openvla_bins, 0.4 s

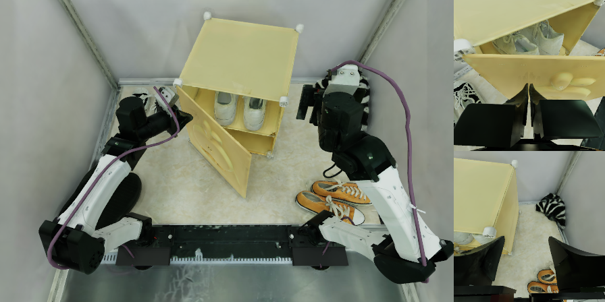R 259 -133 677, 18 -73 66, 98 11 -14, 85. L -122 -111 799, 73 -48 48, 67 63 -38, 0. Camera 945, -2 -49 -87

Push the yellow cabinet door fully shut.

170 132 119 108 129 153 255 144 118 131 128 120 112 0
